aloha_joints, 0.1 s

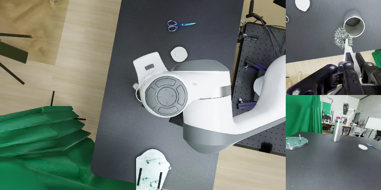R joints 14 25 8 -50 -12 75 30, 628 168 540, 4 -13 -99, 23 97 -12, 12. Camera 647 236 1257, 1 -5 -100, -98 -21 0
[0.242, 0.435, 0.137, -0.865, -0.208, 1.315, 0.516, 0.13]

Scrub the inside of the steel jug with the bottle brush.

[0.211, 0.414, 0.146, -0.912, -0.145, 1.349, 0.514, 0.00]
